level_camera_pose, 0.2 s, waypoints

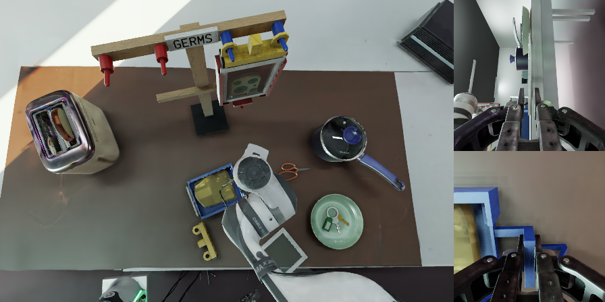R 85 740 19, 5 100 1, 92 -5 39, 13. L 123 760 -412, 60 0 80, 1 100 0, 15. Camera 763, 2 99 15, 100 -2 0
R521685255505600501592495539013 L531690147560500580501600500015

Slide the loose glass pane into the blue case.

R521685255505600501592495539000 L533690148560500580501600500036
